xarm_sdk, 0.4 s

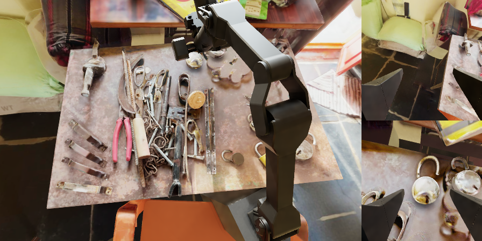R 567 -369 63, 44 -4 -90, -10 -100 -1, 78. L 360 314 277, 77 1 -64, 1 -100 0, 86. Camera 188 -131 564, 30 -15 -94, -41 -91 1
right.set_servo_cartesian([567.1, -369.4, 63.4, -179.4, -26.2, -5.9])
right.set_gripper_position(773)
left.set_servo_cartesian([359.5, 314.5, 276.5, 179.6, -50.4, 0.9])
left.set_gripper_position(850)

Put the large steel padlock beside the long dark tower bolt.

right.set_servo_cartesian([570.6, -368.9, 63.3, -179.6, -26.6, -5.6])
right.set_gripper_position(786)
left.set_servo_cartesian([359.5, 314.4, 276.4, 179.7, -50.5, 0.9])
